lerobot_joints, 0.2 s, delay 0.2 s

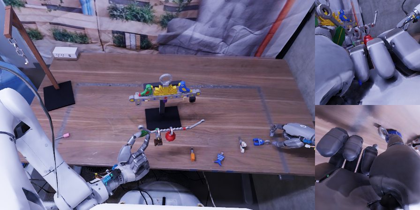R joints -39 -62 -19 -34 -27 69 9, 464 -483 51, 1 36 -93, -100 3 0, 26, tips -49 -147 239, -46 -182 239, -19 -135 143, 4 -133 146, 21 -137 140. L joints -36 36 169 -140 167 -48 -73, 364 81 222, 58 -46 67, 15 -75 -65, 22, tips -78 151 215, -80 184 217, -35 141 113, -14 141 110, 7 145 107. Camera 30 10 881, 58 4 -81, 6 -100 0
{"right_j1.pos": -38.9, "right_j2.pos": -62.0, "right_j3.pos": -18.9, "right_j4.pos": -33.6, "right_j5.pos": -27.2, "right_j6.pos": 68.9, "right_j7.pos": 8.9, "right_grip.pos": 28, "right_thumb_x.pos": -48.8, "right_thumb_y.pos": -146.8, "right_thumb_z.pos": 238.7, "right_index_x.pos": -46.3, "right_index_y.pos": -181.5, "right_index_z.pos": 239.0, "right_middle_x.pos": -18.8, "right_middle_y.pos": -135.2, "right_middle_z.pos": 143.3, "right_ring_x.pos": 4.3, "right_ring_y.pos": -132.6, "right_ring_z.pos": 146.1, "right_little_x.pos": 21.2, "right_little_y.pos": -136.8, "right_little_z.pos": 139.7, "left_j1.pos": -35.6, "left_j2.pos": 36.5, "left_j3.pos": 169.5, "left_j4.pos": -140.3, "left_j5.pos": 167.2, "left_j6.pos": -48.4, "left_j7.pos": -72.9, "left_grip.pos": 23, "left_thumb_x.pos": -78.4, "left_thumb_y.pos": 150.9, "left_thumb_z.pos": 215.0, "left_index_x.pos": -79.9, "left_index_y.pos": 183.9, "left_index_z.pos": 216.6, "left_middle_x.pos": -35.0, "left_middle_y.pos": 141.5, "left_middle_z.pos": 113.4, "left_ring_x.pos": -13.6, "left_ring_y.pos": 141.3, "left_ring_z.pos": 109.6, "left_little_x.pos": 7.1, "left_little_y.pos": 145.1, "left_little_z.pos": 107.3}

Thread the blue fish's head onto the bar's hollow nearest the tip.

{"right_j1.pos": -35.7, "right_j2.pos": -59.7, "right_j3.pos": -21.6, "right_j4.pos": -29.4, "right_j5.pos": -32.7, "right_j6.pos": 69.6, "right_j7.pos": 4.0, "right_grip.pos": 27, "right_thumb_x.pos": -48.9, "right_thumb_y.pos": -146.8, "right_thumb_z.pos": 238.7, "right_index_x.pos": -46.3, "right_index_y.pos": -181.5, "right_index_z.pos": 239.0, "right_middle_x.pos": -18.8, "right_middle_y.pos": -135.1, "right_middle_z.pos": 143.4, "right_ring_x.pos": 4.3, "right_ring_y.pos": -132.6, "right_ring_z.pos": 146.2, "right_little_x.pos": 21.2, "right_little_y.pos": -136.8, "right_little_z.pos": 139.7, "left_j1.pos": -35.6, "left_j2.pos": 36.5, "left_j3.pos": 169.5, "left_j4.pos": -140.3, "left_j5.pos": 167.2, "left_j6.pos": -48.4, "left_j7.pos": -72.9, "left_grip.pos": 0, "left_thumb_x.pos": -78.7, "left_thumb_y.pos": 150.2, "left_thumb_z.pos": 215.2, "left_index_x.pos": -80.2, "left_index_y.pos": 184.7, "left_index_z.pos": 216.7, "left_middle_x.pos": -35.0, "left_middle_y.pos": 141.5, "left_middle_z.pos": 113.4, "left_ring_x.pos": -13.6, "left_ring_y.pos": 141.3, "left_ring_z.pos": 109.5, "left_little_x.pos": 7.1, "left_little_y.pos": 145.2, "left_little_z.pos": 107.1}
